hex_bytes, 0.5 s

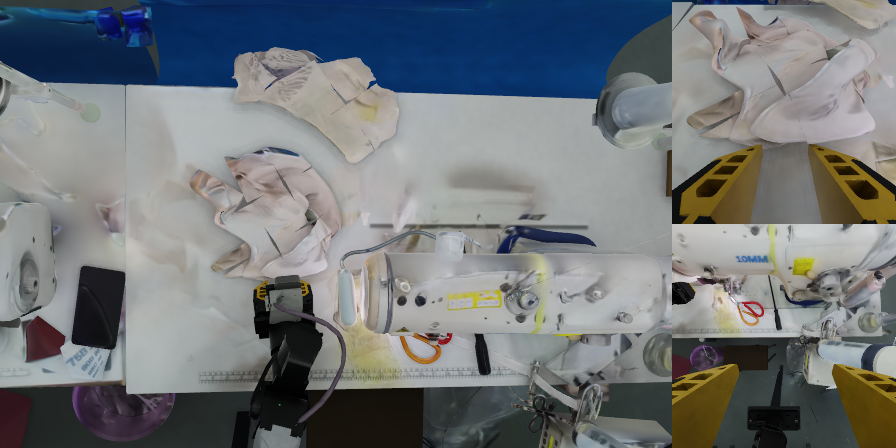R 422 803 -407, 1 88 48, 100 0 -1, 94. L 18 1077 -154, -6 68 73, 100 1 8, 45. Camera 1107, 11 99 -4, 99 -11 0

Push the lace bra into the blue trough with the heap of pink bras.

8008008008008008000008AE7F18D27C7838835869
